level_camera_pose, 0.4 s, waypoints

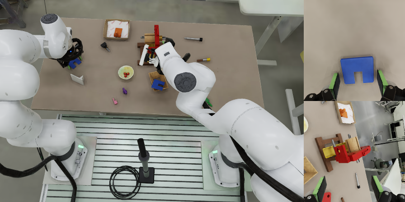R 53 841 587, -18 62 77, 25 -72 64, 88. L -414 1069 670, 0 100 0, 68 0 74, 77. Camera 1076, 1 92 38, 100 -1 0
R513710397482562577525428564088 L397767417500600500568500574077

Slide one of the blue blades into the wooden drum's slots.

L397767418500600501568500574036
